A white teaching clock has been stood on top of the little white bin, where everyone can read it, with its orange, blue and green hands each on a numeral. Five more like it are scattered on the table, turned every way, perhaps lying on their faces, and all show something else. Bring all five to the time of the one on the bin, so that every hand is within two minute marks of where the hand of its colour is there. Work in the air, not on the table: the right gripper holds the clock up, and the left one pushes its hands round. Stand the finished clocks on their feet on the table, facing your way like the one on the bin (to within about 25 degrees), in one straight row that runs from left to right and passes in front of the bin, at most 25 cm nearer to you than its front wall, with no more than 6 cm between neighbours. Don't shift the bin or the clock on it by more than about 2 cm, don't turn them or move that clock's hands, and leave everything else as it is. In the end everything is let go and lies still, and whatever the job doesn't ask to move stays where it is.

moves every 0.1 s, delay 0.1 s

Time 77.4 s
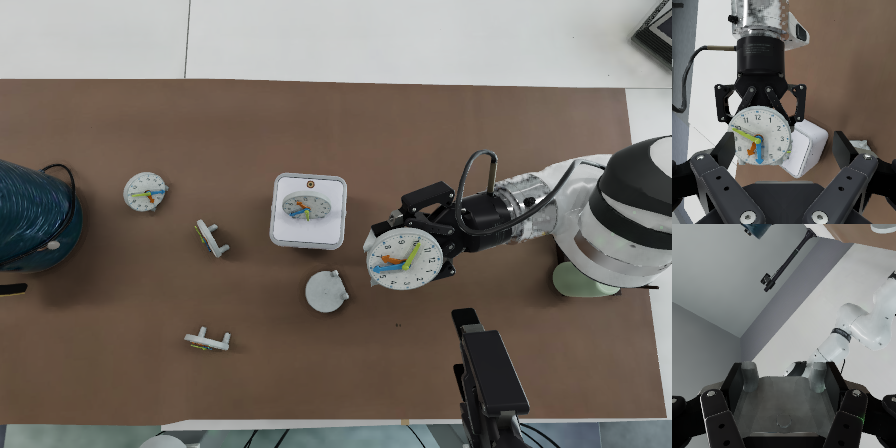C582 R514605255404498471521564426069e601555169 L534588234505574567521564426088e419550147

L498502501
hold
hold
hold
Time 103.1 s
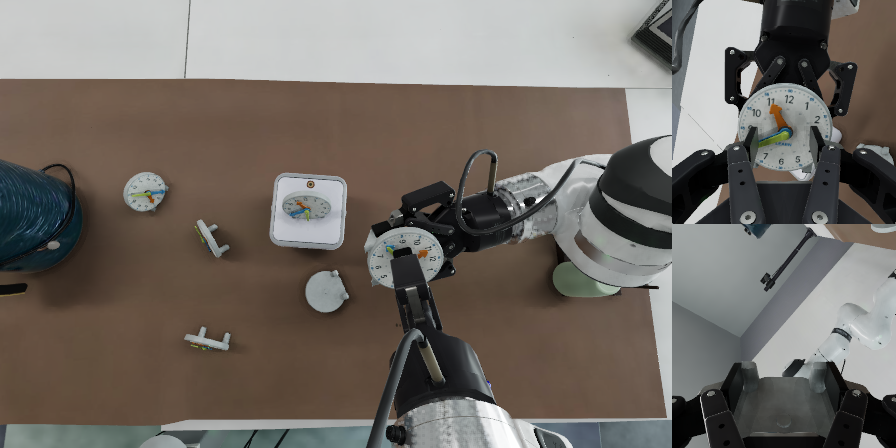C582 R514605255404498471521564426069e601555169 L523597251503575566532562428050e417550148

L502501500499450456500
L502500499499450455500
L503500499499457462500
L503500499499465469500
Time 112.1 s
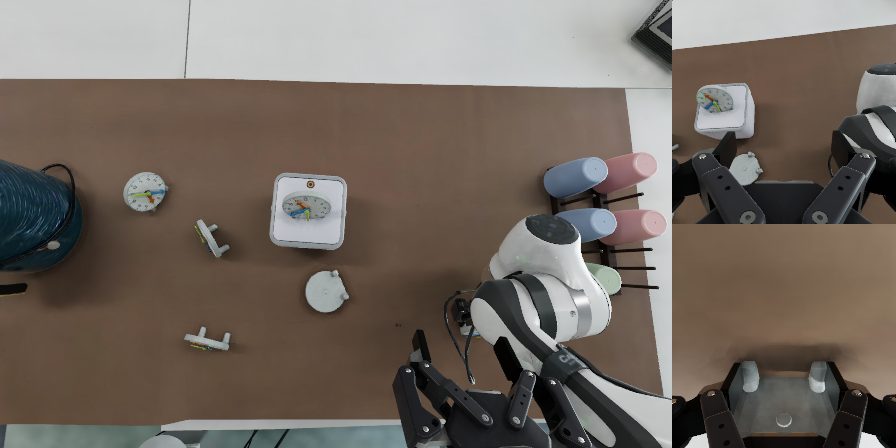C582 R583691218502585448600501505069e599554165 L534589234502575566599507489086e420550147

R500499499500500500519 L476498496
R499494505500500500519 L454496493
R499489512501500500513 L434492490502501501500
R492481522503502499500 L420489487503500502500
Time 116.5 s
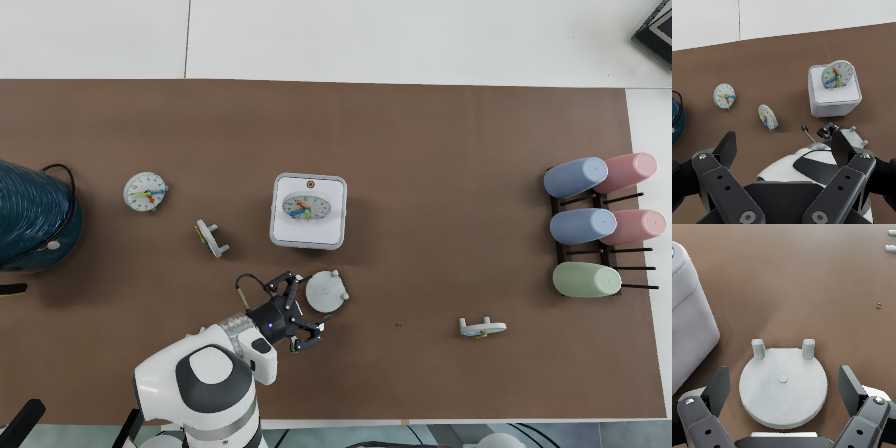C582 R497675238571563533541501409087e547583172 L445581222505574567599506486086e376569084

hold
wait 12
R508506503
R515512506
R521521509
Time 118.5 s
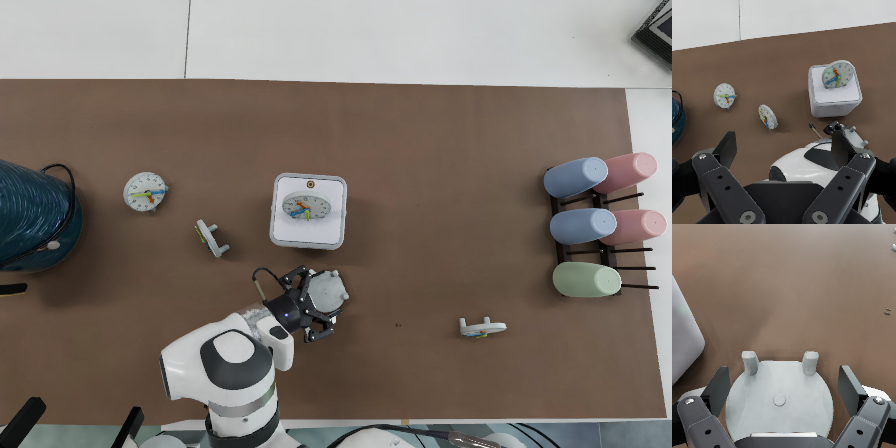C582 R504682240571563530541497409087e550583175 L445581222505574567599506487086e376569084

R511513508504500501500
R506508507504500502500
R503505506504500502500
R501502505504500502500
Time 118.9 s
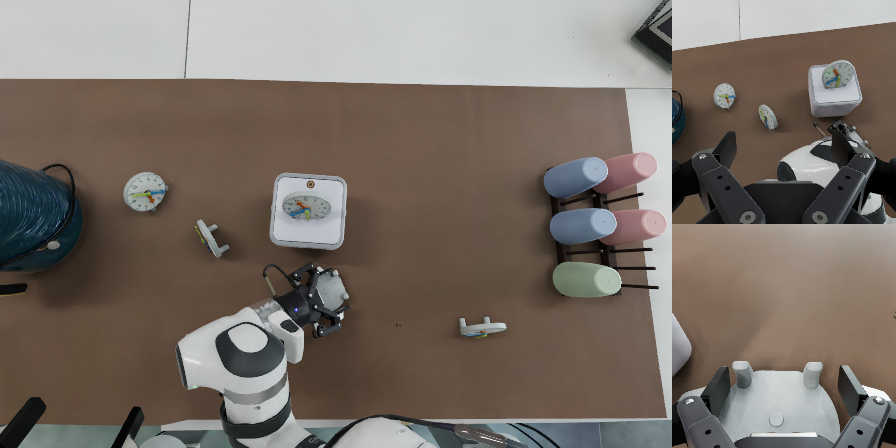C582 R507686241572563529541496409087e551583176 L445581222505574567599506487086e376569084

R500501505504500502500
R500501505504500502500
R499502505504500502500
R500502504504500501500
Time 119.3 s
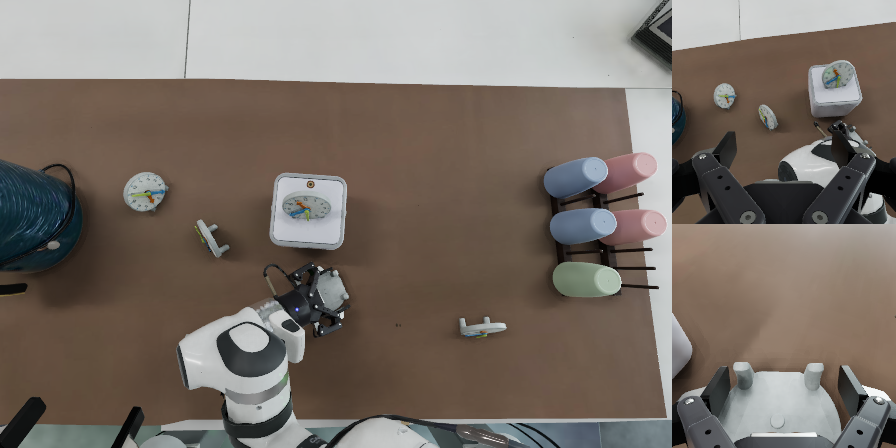C582 R507686242571563530541497409087e551582176 L445581222505574567599506487086e376569084

R500501503503500501500
hold
hold
hold
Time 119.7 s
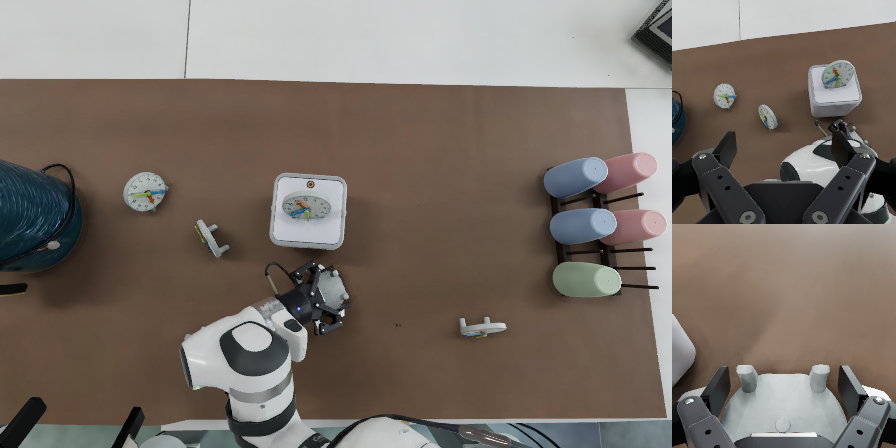C582 R508687243571563532541500409087e551582176 L445581222505574567599506487086e376569084

hold
hold
hold
hold
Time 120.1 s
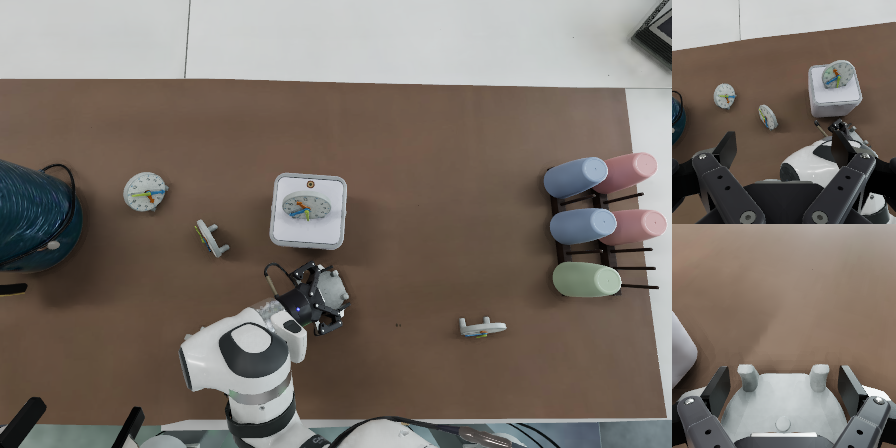C582 R507686242570563532541500409087e551582175 L445581222505574567599506487086e376569084

hold
hold
R500501500500501500461
R500501500500500500461
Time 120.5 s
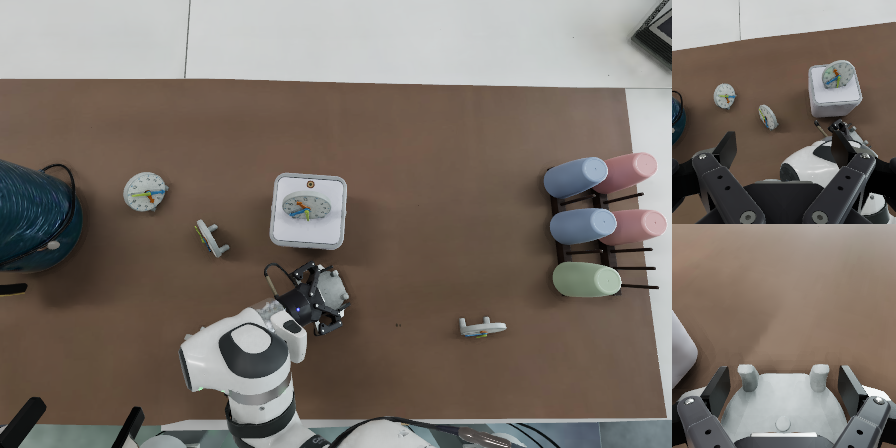C582 R507686243570563532541500409087e551582175 L445581222505574567599506487086e376569084

R500501499500500500461
R500501499500500500476
R500501499500500500479
R500501499500500500479
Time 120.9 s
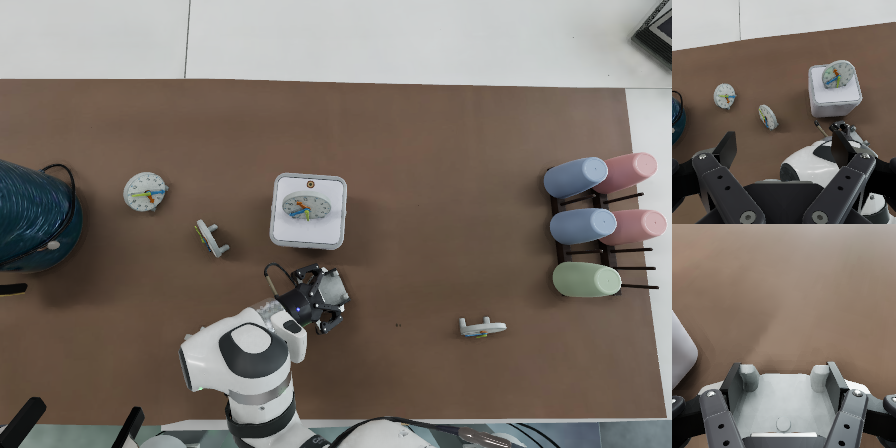C582 R507686243570563532541501409069e551581175 L445581222505574567599506487086e376569084

R500501499500500500479
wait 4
R500492499
R500484499
R500472500498499503490
R502460501497498506490
R503458501494495513490
R505462501491493519490
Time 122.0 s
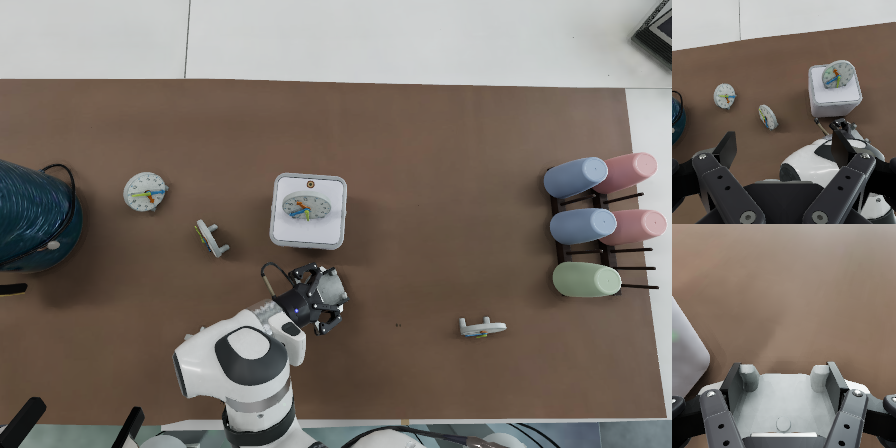C582 R507682243569564534542503409069e552579174 L445581222505574567599506487086e376569084

R509466499489492524490
R512469498489491525490
R512470496489491525490
R511470495490490525490
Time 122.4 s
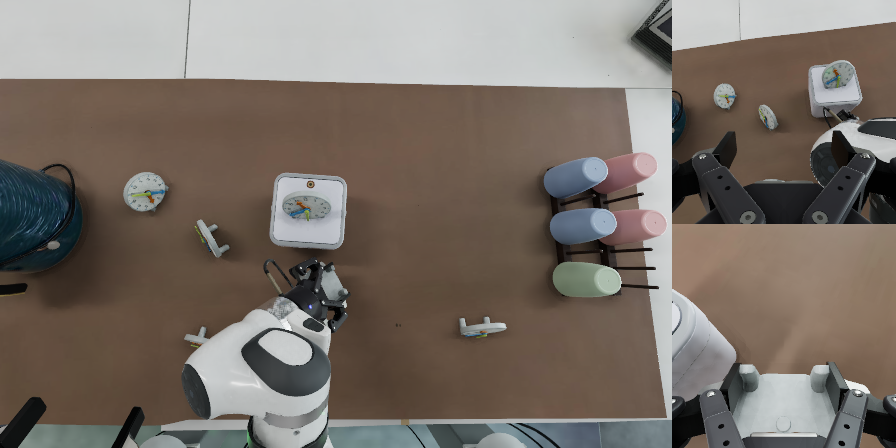C582 R506671246548581534548508413069e567565168 L445581222505574567599506487086e376569084

R509470495490490525490
R508470496490490525490
R507469498491490524490
R506468500492489524490
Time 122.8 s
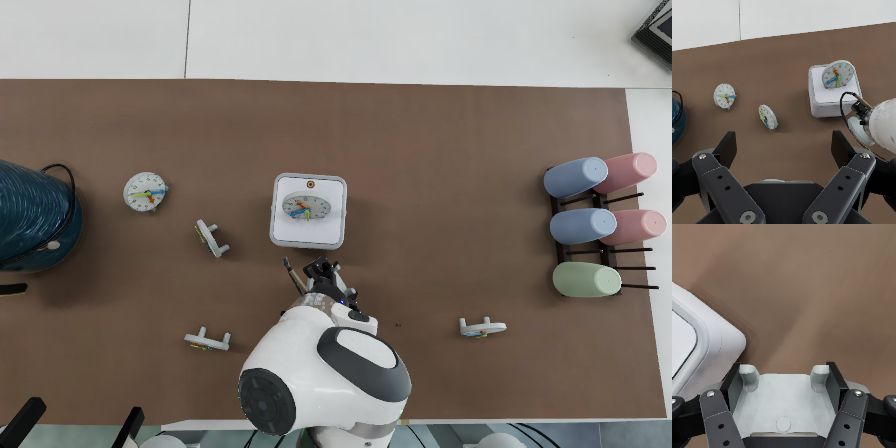C582 R507664246522593530553514416069e580555160 L445581222505574567599506487086e376569084

R504468501493489525490
R504468502493489525490
R504467503494490525490
R504466505495490525490
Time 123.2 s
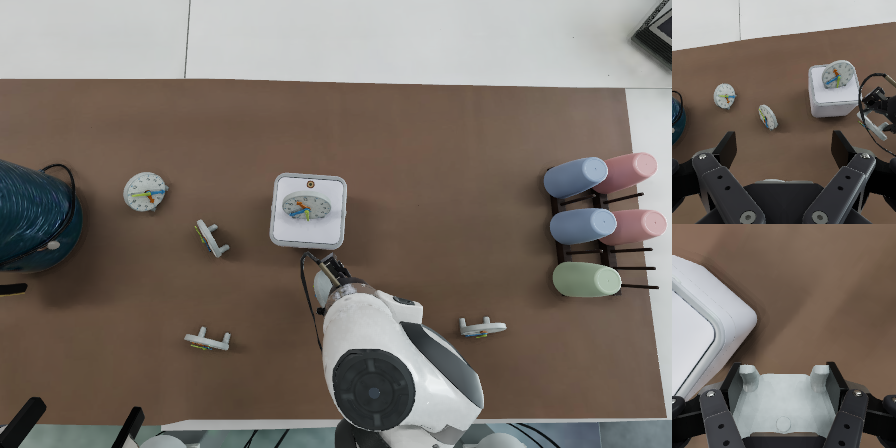C582 R508657246495597522556521420069e588550151 L445581222505574567599506487086e377569084

R503465506495490525490 L512501502
R503465506495489525490 L524502503
R502464507496489526490 L545504507
R501464507496489526490 L561506512
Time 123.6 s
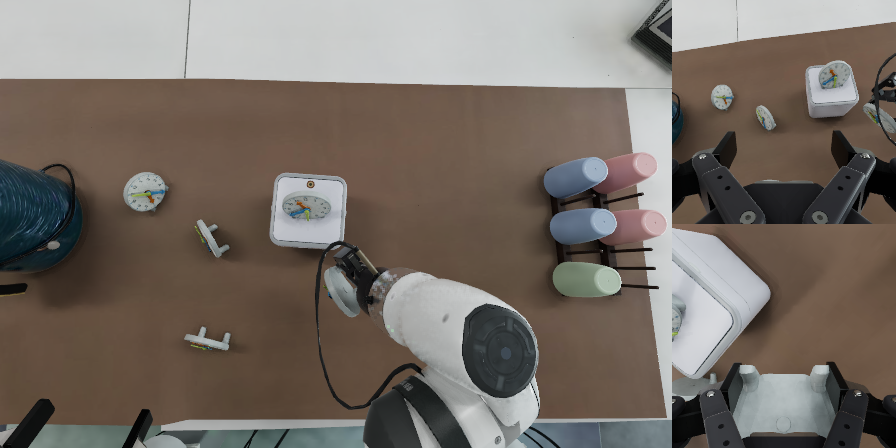C582 R510650247468594513556530423069e593548146 L449581221505574567599506486086e378568085

R500464506496489526490 L572506516
R499463504495489526490 L578506519
R497461504495488527490 L580505520
R495458505495488527490 L580504520
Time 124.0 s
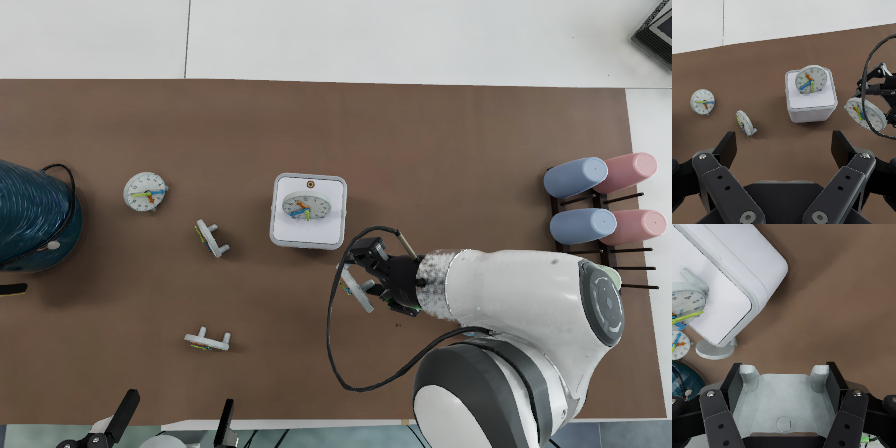C582 R511644249448585506554538425069e595548144 L465583223505573568599507486086e385562089

R493455508495488528490 L580503519
R492454510496488529490 L579502519
R492455513496488530490 L579501519
R491457516496488530490 L578501520
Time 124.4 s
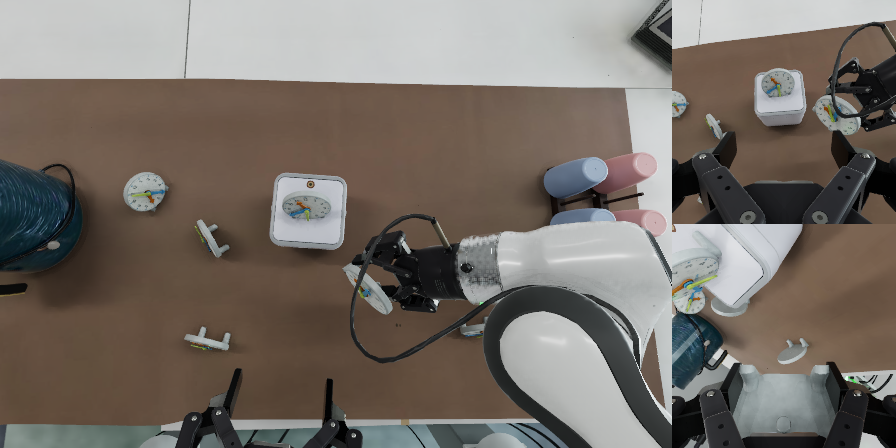C582 R513636247429570495550545426069e598548145 L489586226506574567599505486086e398554101

R491459519496488530490 L578500520
R491461521497488531490 L578501519
R492461522497489531490 L574500518
R493461523497489531490 L570499517
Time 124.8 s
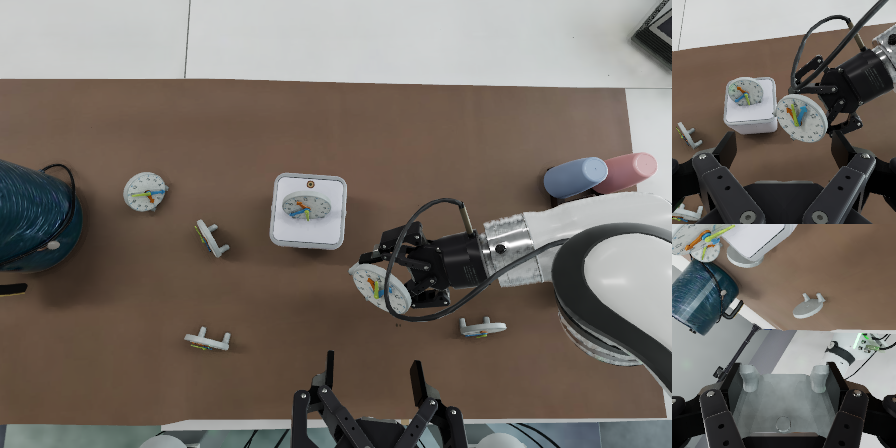C582 R514626247413546481543552426069e598549152 L514589229505574567599506486086e410550118

R494460523498489531490 L559498516
R495460523498490531490 L550497514
R496460523498490532490 L533497512
R498460523498490532490 L520497508
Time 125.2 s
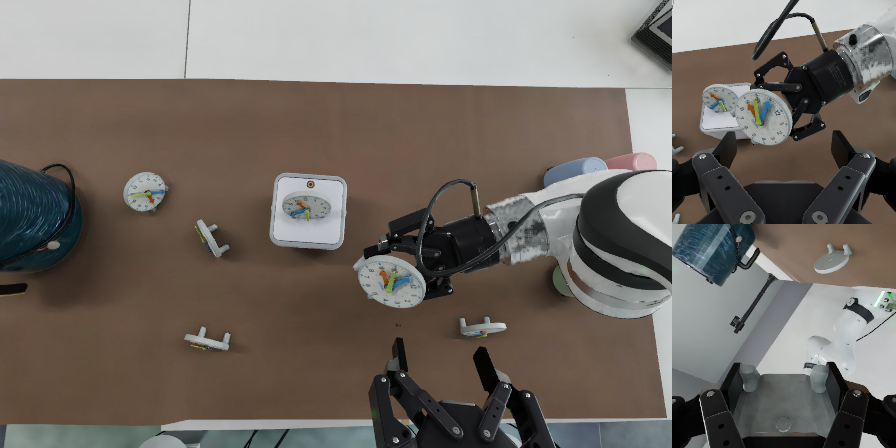C582 R514618249406520471535556425069e598553162 L530590232505574567599507486086e417549137

R500460523498490532490 L511496505
R501461523499491532490 L505495501
R501469521501494525490 L504495498
R500477519503496518490 L503495498503499501500
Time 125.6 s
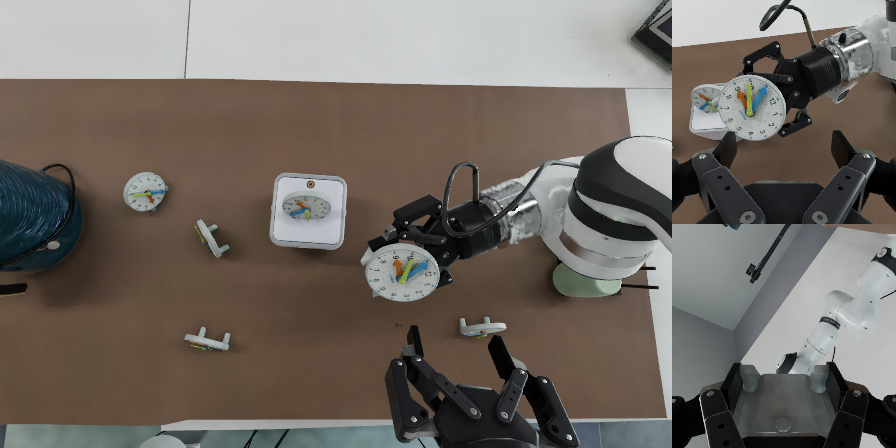C582 R514610251407494462527558424069e597557173 L533590234506576565599505486086e418550145

R499481516504498512490 L504497498
R498481514505499510490 L503499500
R499481512505500509490 L502501502
R499482512505500509490 L501502503
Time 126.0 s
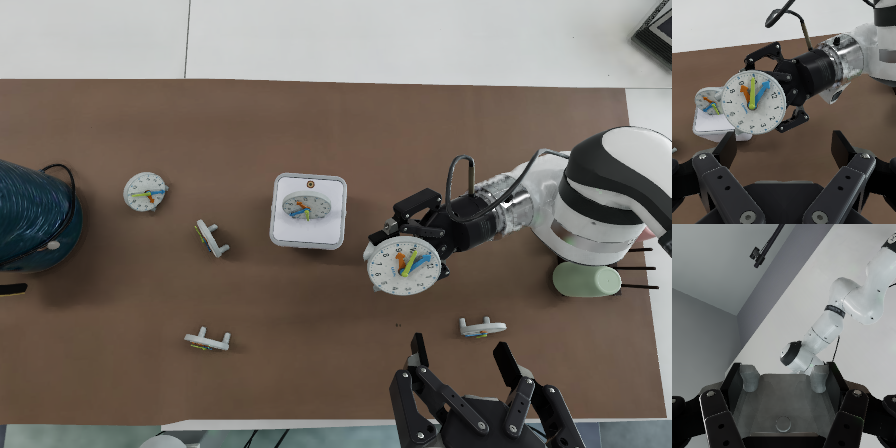C582 R514609252409488460525559424069e597560177 L533588233505574567599506487086e418550145

R500487511504500507490 L501502502
R501493509503500505490
R500498505502500503490
R499500502
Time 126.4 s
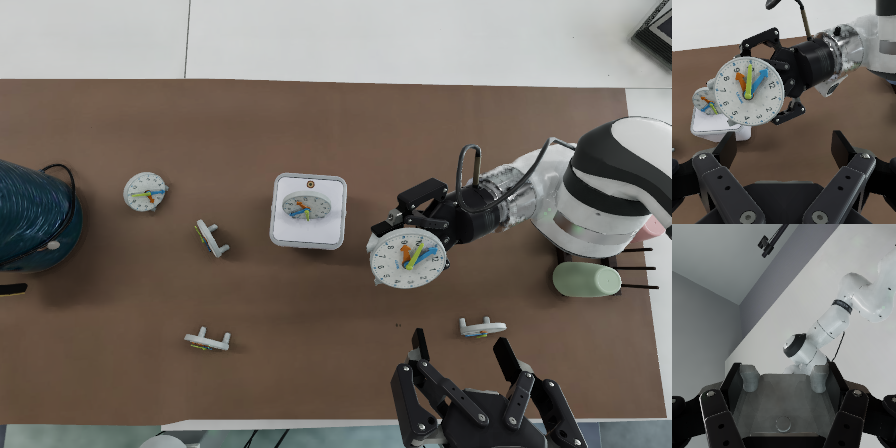C582 R514605255410484460521564426069e597561179 L534589234505575566599505486086e419550146

L499498499
R499500498 L498499500
R500499498 L498499500
R500499498 L498499501
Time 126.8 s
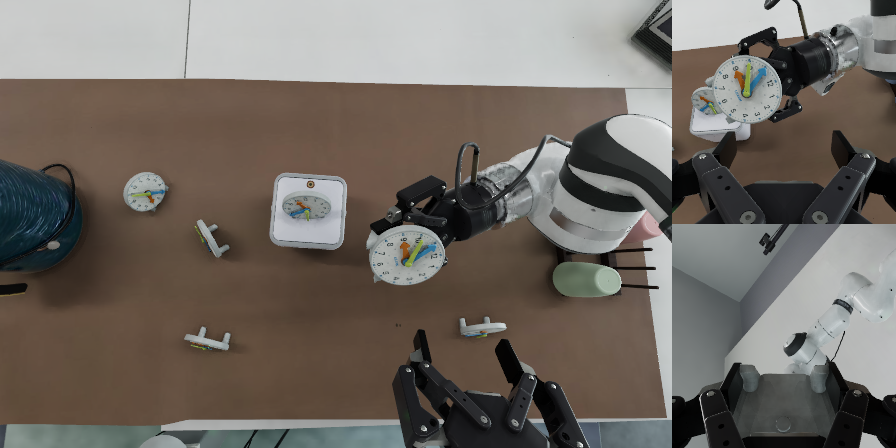C582 R514605255410483460521565427069e597562180 L534589234505575566599505486086e419550146

R500499498 L498499500
hold
hold
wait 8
R500502499
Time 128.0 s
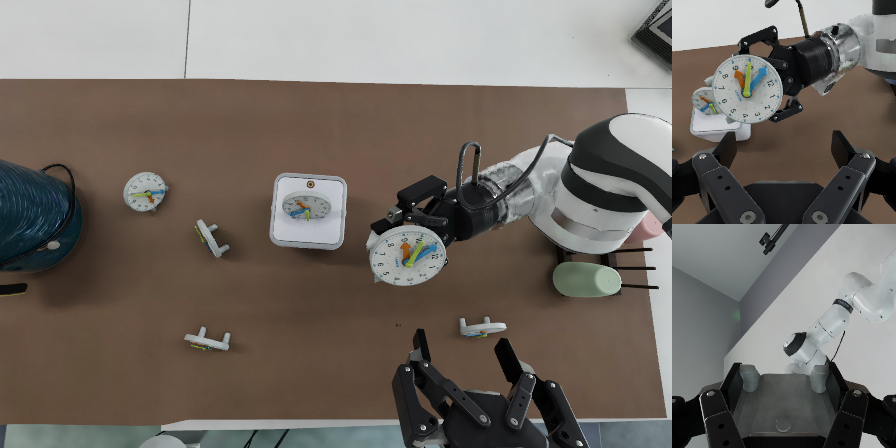C582 R514604255410483460521565427069e597562180 L534589234505575566599505486086e419550146

R500502499
hold
hold
hold
hold
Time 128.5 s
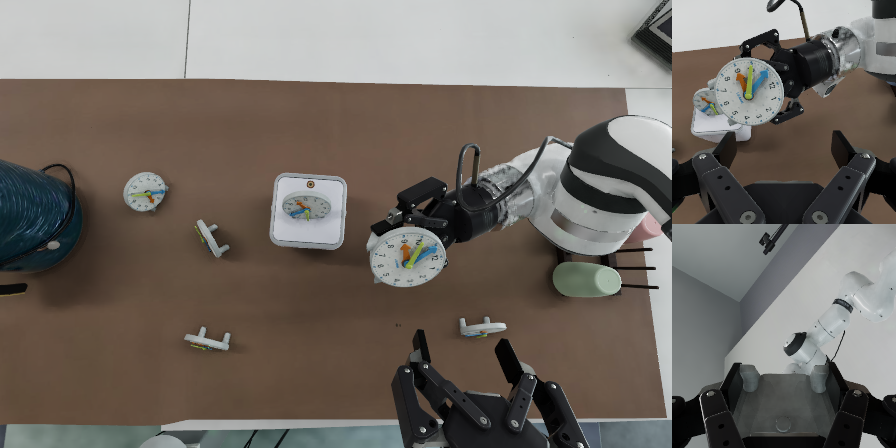C582 R514605255410483460521565426069e597562179 L534588234505574567599505487086e419550146

hold
L499502500
L499502500
hold
R500500499497501500490 L490507513500508506500
R499500498495503501490 L481512526501515513500
R500499499496503501490 L474516537501520517500
R500497500497502502490 L471519541500521518500
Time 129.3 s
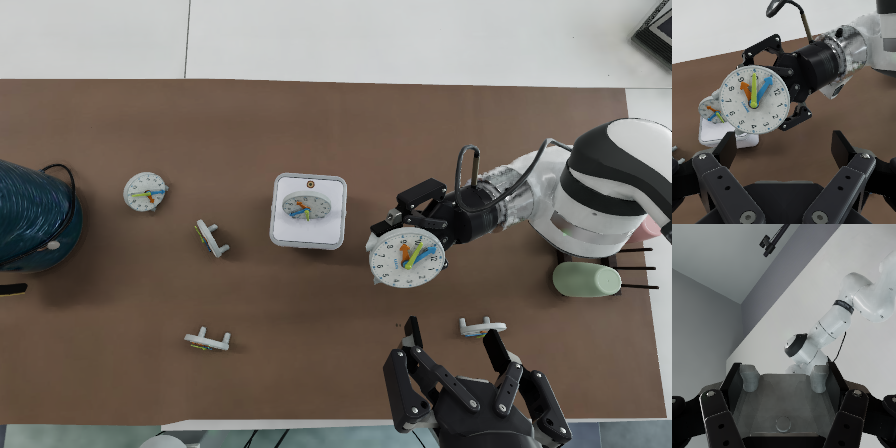C582 R514606254410483461520563425069e597561179 L531590238504574567597514479086e418550145

R499496501498502502490 L478519535500517514500
R499496502 L486519527500513510500
R499496503 L495518517499508505500
R499497502 L501516511499506502500
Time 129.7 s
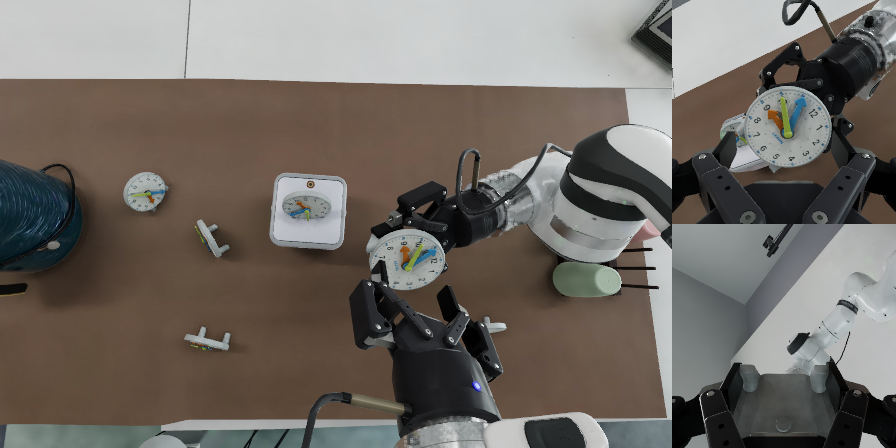C582 R514605254409482462519562424069e597561178 L523595250503574567589528465086e417549146

R500498501 L505511507499504501500
L506507505499504500500
L507504505500503500500
L507503505500503500500
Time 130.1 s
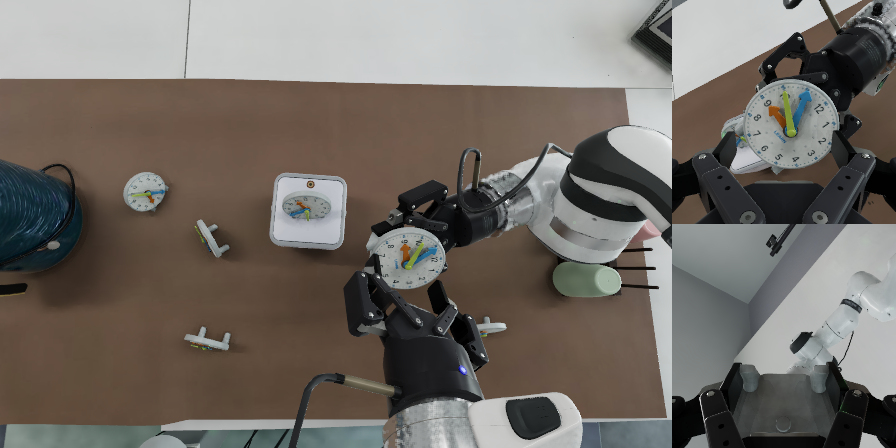C582 R514605255409481463518562423069e597561178 L522598251503574567588529464086e417549146

L507503505500503499500
L507503505500503499500
L507503505
L505503504
L505503502
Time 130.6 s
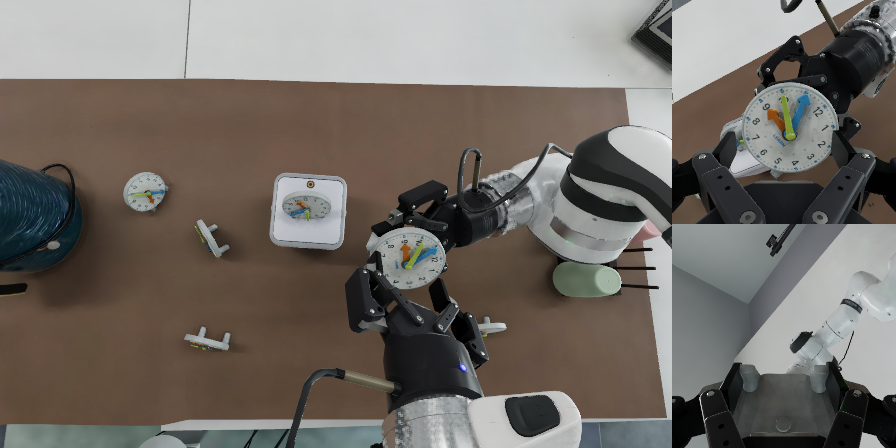C582 R514605254409481463518562423069e597561178 L523598252504574567588529462086e416549146

L505503501
L504501500
L502499500
L501498500
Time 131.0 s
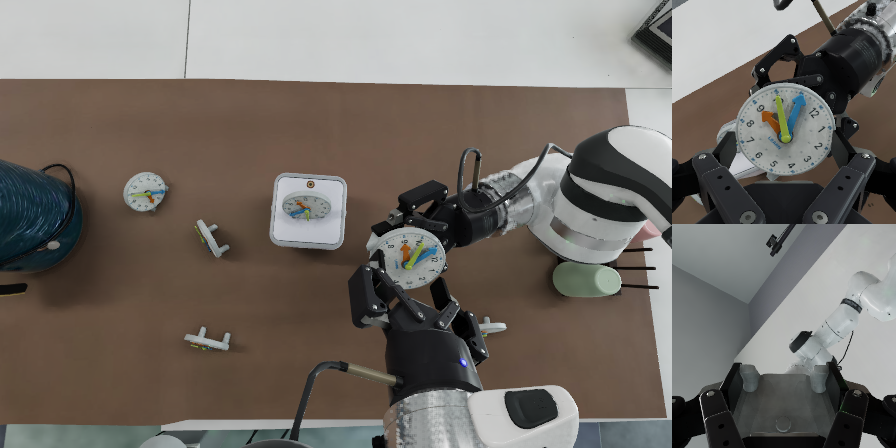C582 R514605254409481463518562423069e597561178 L523599252505574567588529461086e417550147

L501497500
L501497500
L501498500
L500499500
hold
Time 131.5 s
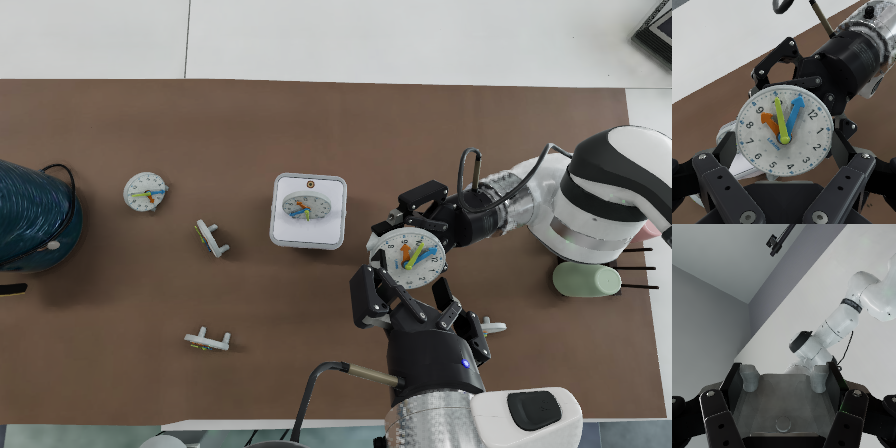C582 R514605254409481463518562423069e597561178 L524599252506574567588529461086e417550147

hold
hold
L500501500499500501462
L500501499499500501462
L500501499500513512463
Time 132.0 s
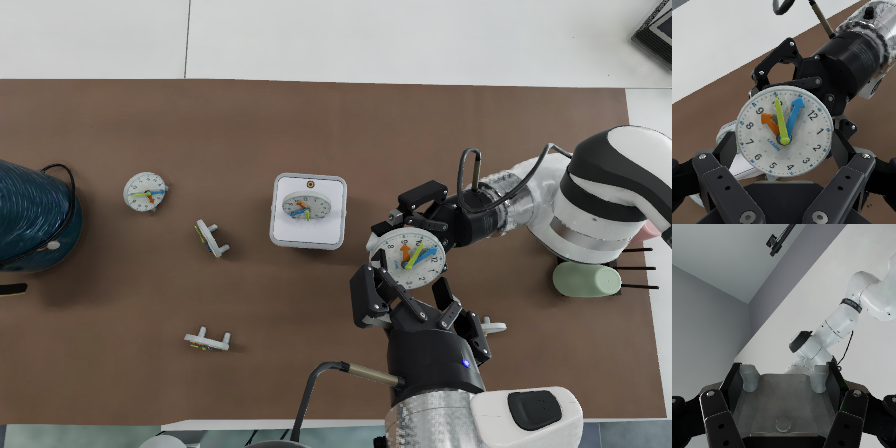C582 R514605254409481463518562423069e597561178 L524599252505574567588529461078e417550147

L500500499501526523477
L500500499502535532492
L500500499502539536500
L500501499502540537500
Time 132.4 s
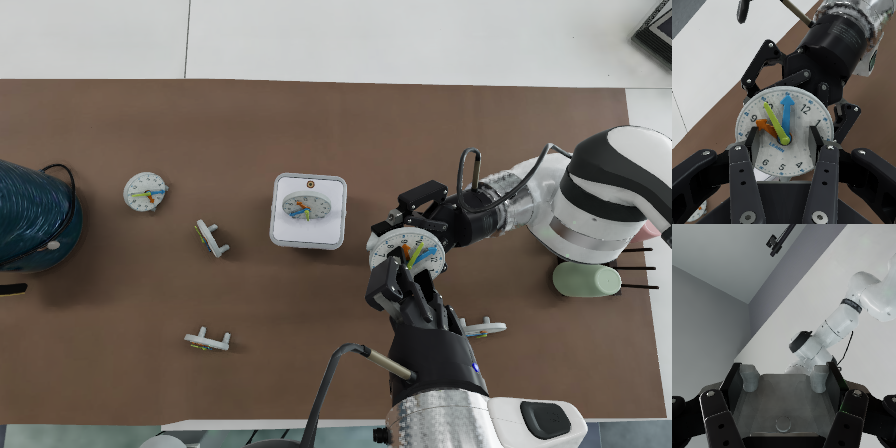C582 R514605255409481463518562423069e597561178 L524599252506574567571544445048e417550148

L500501498502541537500
L501501498502542537500
L501501498502542538500
L501501498502537533500
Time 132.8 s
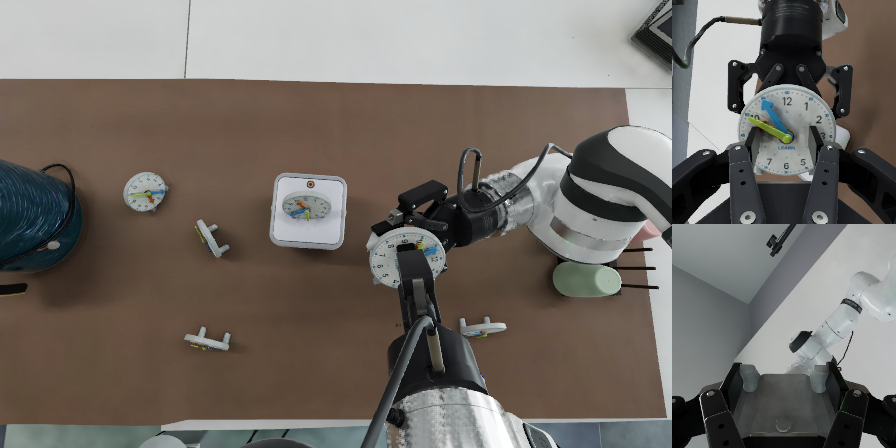C582 R514605255409481463518562423069e597561178 L524599253505574567513566426048e417550148

L501501498502531528500
L501501497501520518500
L501501497500511510500
L500501497500505504538
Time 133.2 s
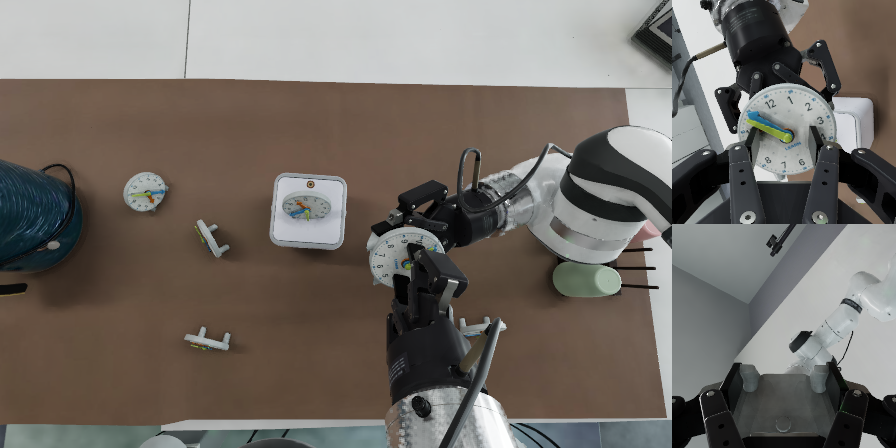C582 R514605255409481463518562423069e597561178 L524599253506574567474566430048e417550148

L500501497500502502538
L500501497500501501537
L500501497500501501525
L500501498500500501513
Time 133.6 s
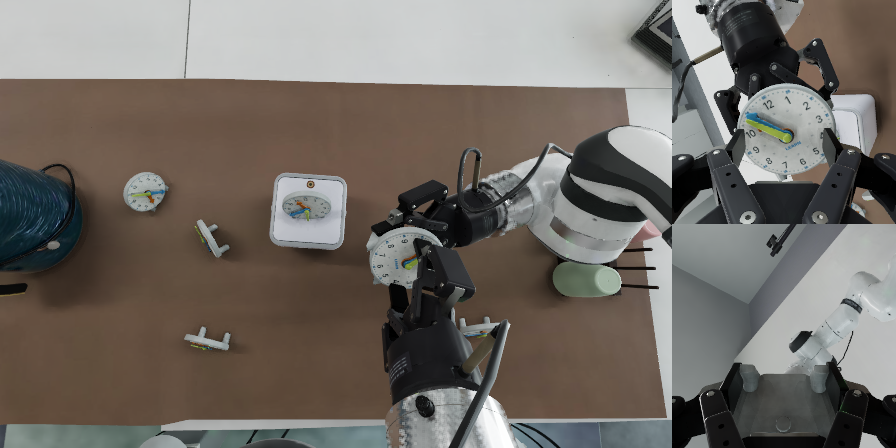C582 R514605255409481463518562423069e597561178 L524599253506574567471565430072e417550148

L499501499
hold
hold
hold
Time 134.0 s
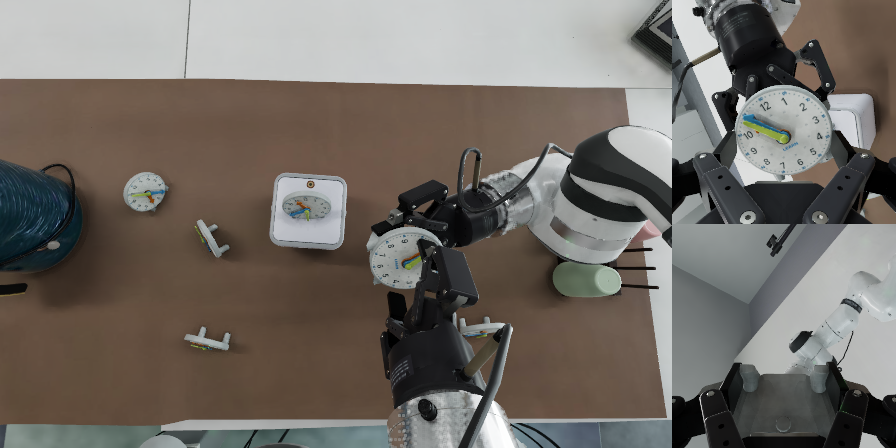C582 R514605255409481464518562423069e597561178 L524599252505574567470565430085e417550148

hold
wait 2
L500500500501513512500
L501501500502527523500
L501501500502537532500
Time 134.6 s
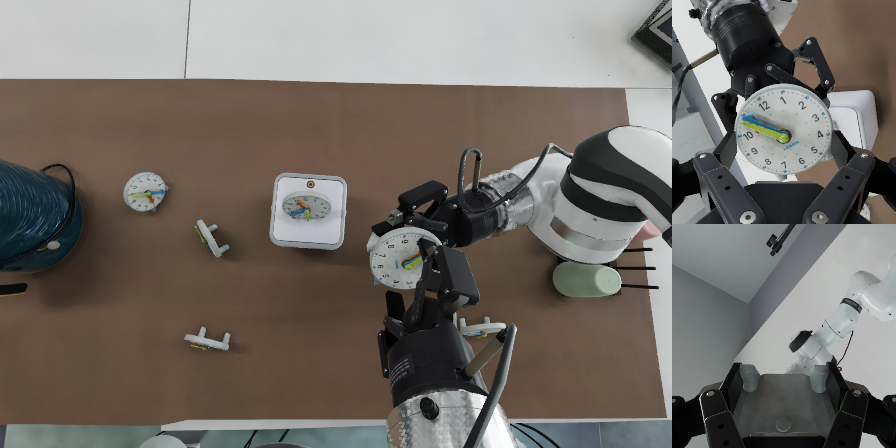C582 R514605254409480463518562423069e597561178 L524599252505574567461563433085e417550148

L500501501502541536500
L500501500502542537500
L501501500503543538500
L501501499503543538500
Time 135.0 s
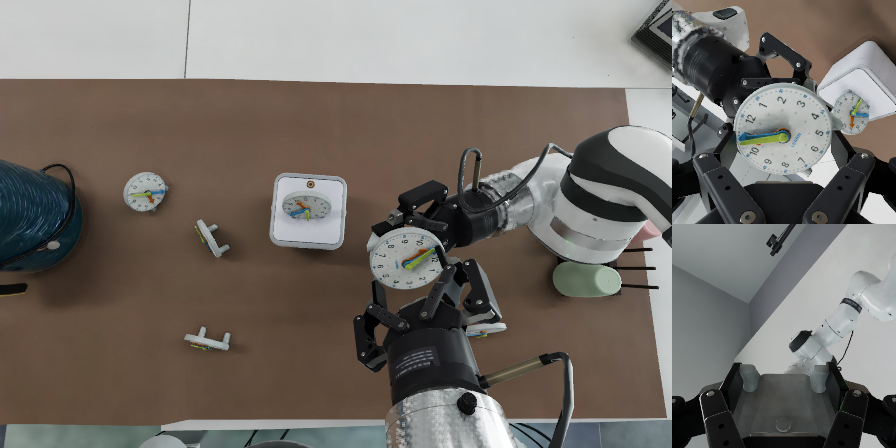C582 R514605254409480463518562423069e597561178 L524599252505574567418541461085e417550148

L501500499503543538500
L501500500502530526500
L501500500501516514500
L501500500501507506482
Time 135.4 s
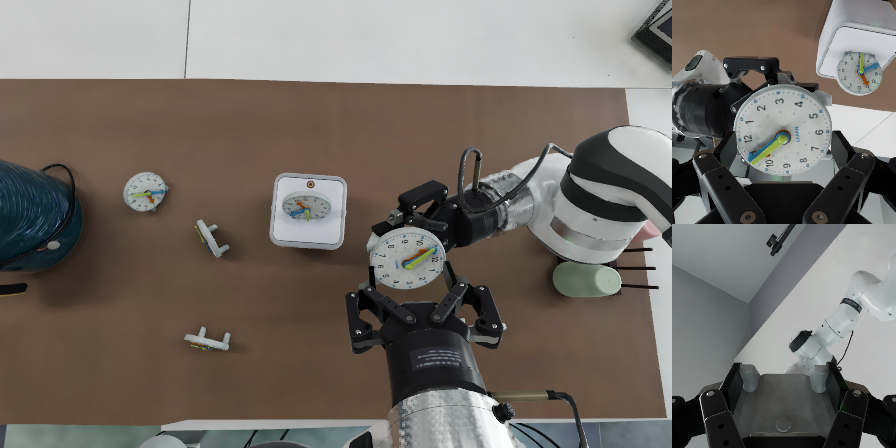C582 R514605254409480463518562423069e597561178 L524599252506575566400509498085e417550148

L501500500500503502482
L501500500500502501482
hold
hold
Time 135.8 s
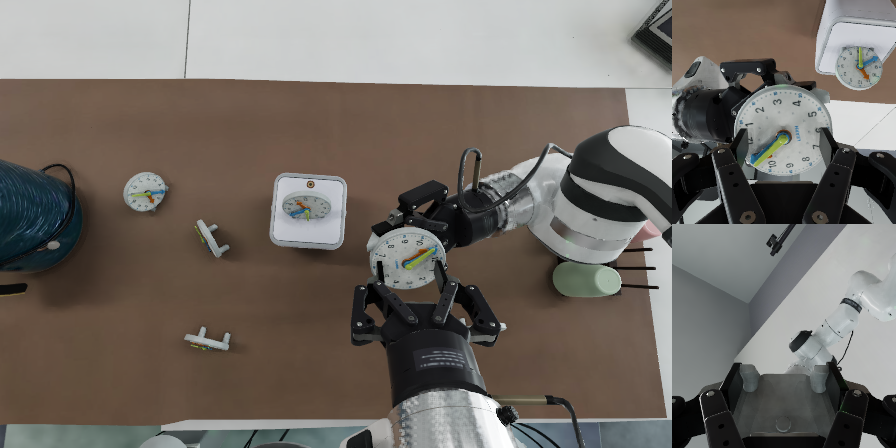C582 R514605254409480463518562423069e597561178 L524599252506574566400506502067e417550148

hold
hold
hold
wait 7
L500501500499485487500
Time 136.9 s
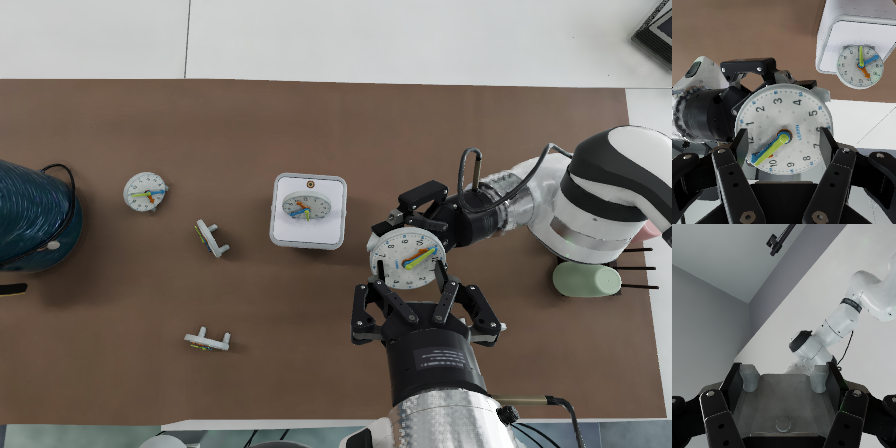C582 R514605254409480463518562423069e597561178 L524599252506574567400506503067e417550148

L500500500498470474500
L500500499497458463500
L501500499497453458500
L500500499497451457500
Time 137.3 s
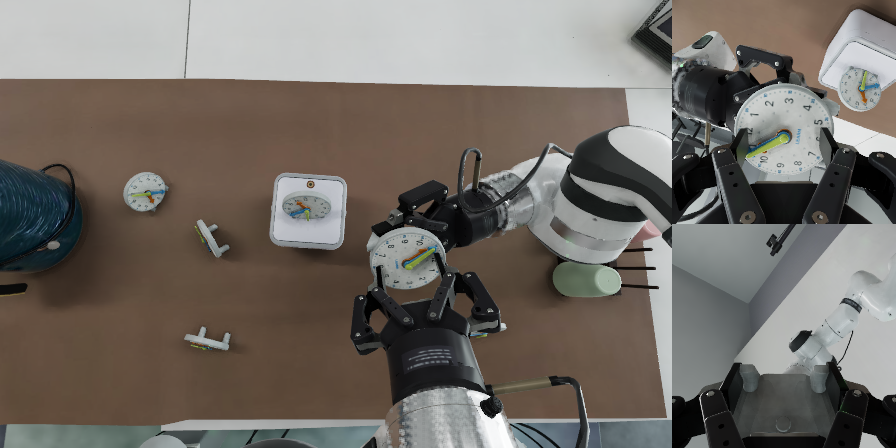C582 R514605254409480463518562423069e597561178 L524599253506574567408530474067e417550148

L500500499497451456500
L500500500497451456500
L500500500497450456500
L499500500497450455500
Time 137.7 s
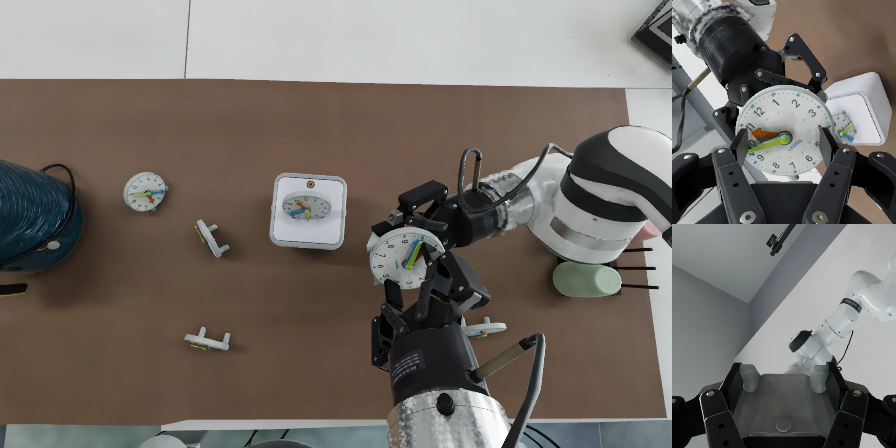C582 R514605254409480463518562423069e597561178 L524599252506574567454561436067e417550148

L499500499497450455500
L500500499497458462500
L499501499497465469500
L499501499498478481500
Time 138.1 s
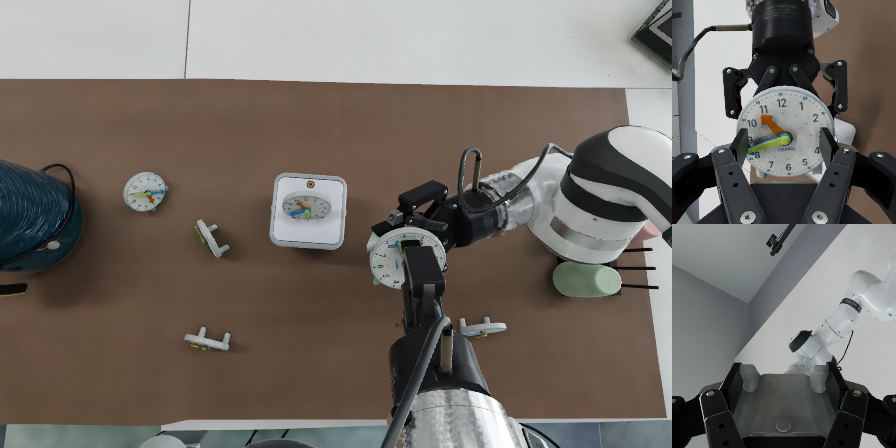C582 R514605254409480463518562423069e597561178 L524599253506574567516566426067e417550148

L499501499499487489500
L499501499499494495520
L499501499499496497520
L499501499499497498520
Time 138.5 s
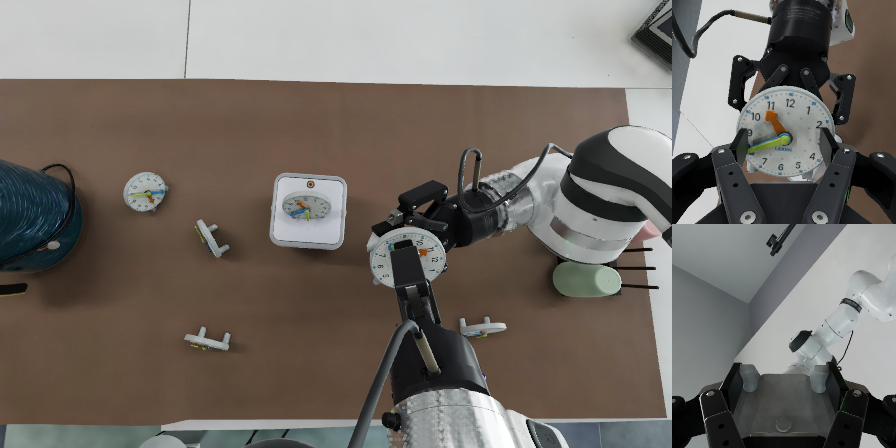C582 R514605254409480463518562423069e597561178 L524599253506574567532562429067e417550148

L500501498499497498508
L500501498
hold
hold
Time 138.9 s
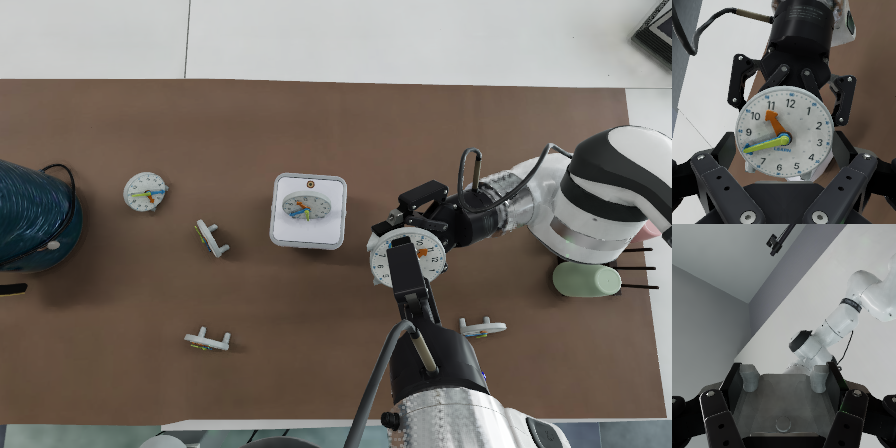C582 R514605254409480463518562423069e597561178 L524599253505574567535561429087e417550148

hold
hold
hold
hold
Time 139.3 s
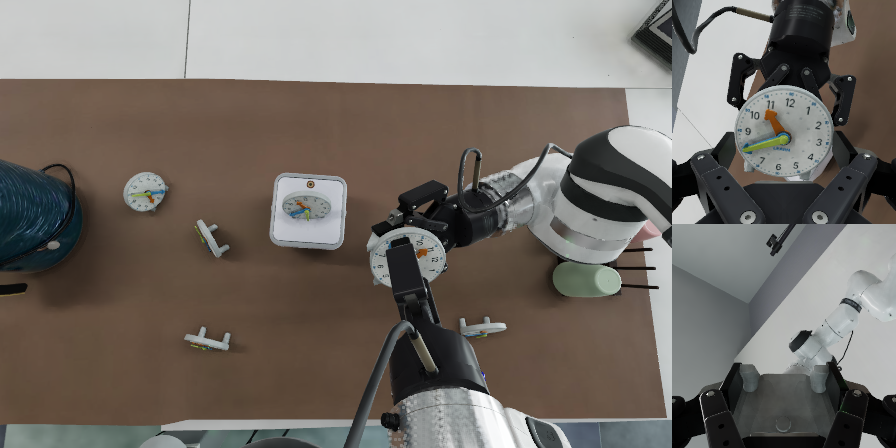C582 R514605254409480463518562423069e597561178 L524599252505574567535561429087e417550148

L500496497501511510500
L500493495502522519500
L499493496502531528500
L498494497503535531500
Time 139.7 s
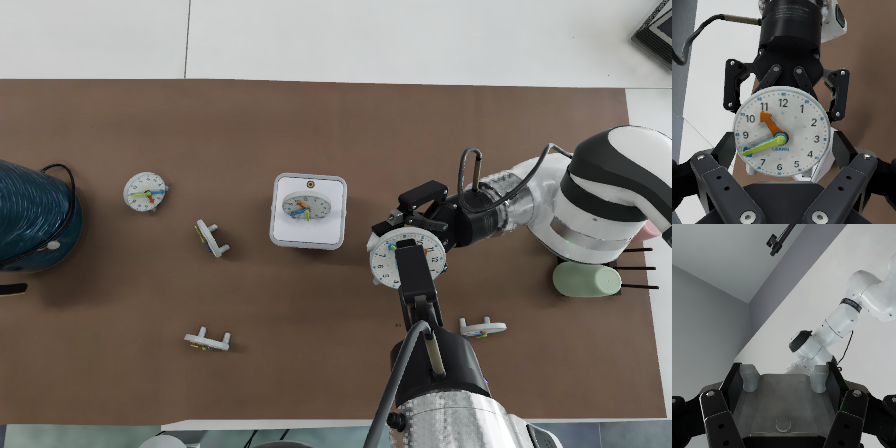C582 R514605254409480463518562423069e597561178 L525599252505575566520564426087e417550148

L497495498502525523500
L496495499502515514500
L496495499501507507463
L497495499501504504463
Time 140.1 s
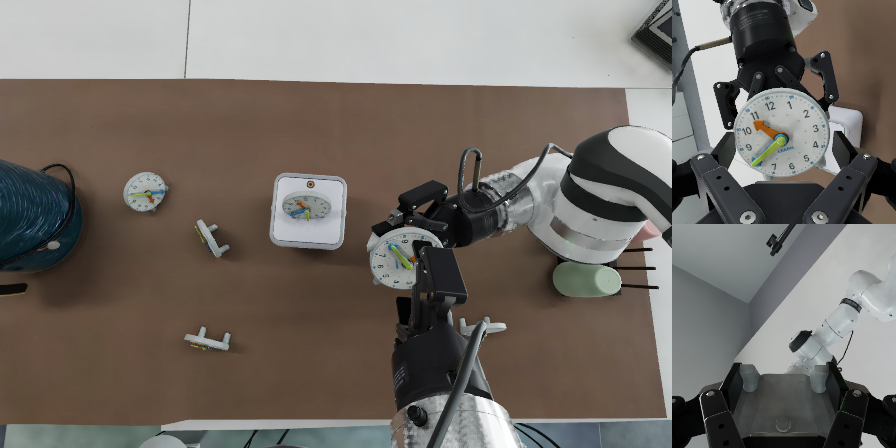C582 R514605254409480463518562423069e597561178 L525599251506575566489566426087e417550148

L497495499501503503463
L497495499501502502478
L496496499501501501493
L496496499
